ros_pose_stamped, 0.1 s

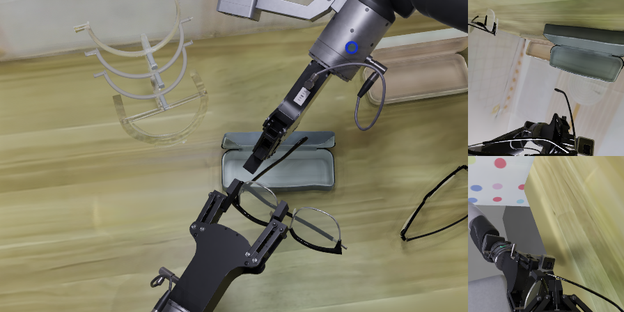R 376 -23 186, -54 65 -54, 42 -34 -84, 0. L 324 -17 199, 75 -66 4, 64 72 -26, 55. Camera 110 41 850, 39 -6 -92, -16 -99 0
right_pose: {position: {x: 0.3759, y: -0.0235, z: 0.1858}, orientation: {x: -0.808, y: -0.340, z: 0.139, w: 0.461}}
right_gripper: {position: 0.0000}
left_pose: {position: {x: 0.3244, y: -0.0165, z: 0.1985}, orientation: {x: 0.157, y: 0.676, z: -0.340, w: 0.634}}
left_gripper: {position: 0.0553}

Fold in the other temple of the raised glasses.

right_pose: {position: {x: 0.3925, y: -0.0062, z: 0.1626}, orientation: {x: -0.811, y: -0.340, z: 0.138, w: 0.456}}
left_pose: {position: {x: 0.3244, y: -0.0165, z: 0.1985}, orientation: {x: 0.157, y: 0.677, z: -0.340, w: 0.633}}
left_gripper: {position: 0.0446}
